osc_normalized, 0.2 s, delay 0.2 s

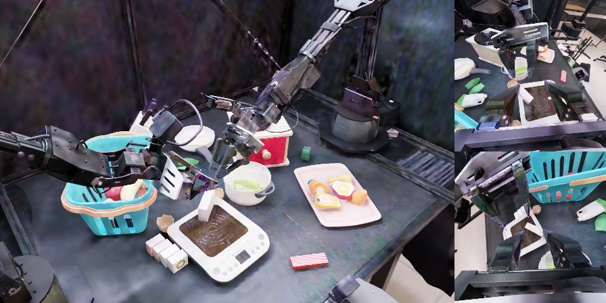R 6 49 129, 4 80 -60, 87 -32 -37, 41. L -16 97 149, -12 -89 -44, -99 7 12, 56. Camera -493 421 624, 63 -51 -58, -63 -78 0

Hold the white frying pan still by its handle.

[0.125, -0.073, -0.024, -0.143, -0.318, 0.125, -0.29, -0.028, -0.014, -0.023, 0.082, -0.214, -0.101, -0.60]
